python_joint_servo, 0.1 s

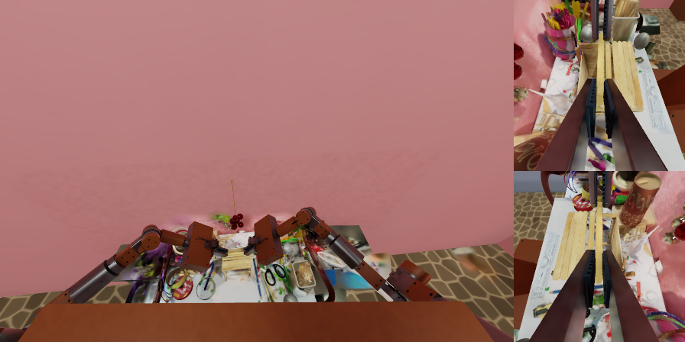R joints 132 -82 -136 -74 68 74 -56, 377 32 154, -6 67 -74, 100 9 0, 7. L joints -95 -68 131 -113 -52 65 43, 370 128 153, 6 -74 -67, -100 -10 1, 7. Torso joints 90. Base. Camera 55 1 871, 75 -1 -66, -1 -100 1
right.servo_j([2.302, -1.436, -2.380, -1.292, 1.193, 1.300, -0.972])
right.gripper.move(0.007)
left.servo_j([-1.655, -1.183, 2.279, -1.977, -0.901, 1.128, 0.744])
left.gripper.move(0.007)
torso.move(0.090)
base.move(0.000, 0.000, 0.000)

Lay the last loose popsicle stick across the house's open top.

right.servo_j([2.307, -1.440, -2.380, -1.278, 1.195, 1.299, -0.981])
right.gripper.move(0.003)
left.servo_j([-1.659, -1.184, 2.277, -1.966, -0.907, 1.124, 0.751])
left.gripper.move(0.002)
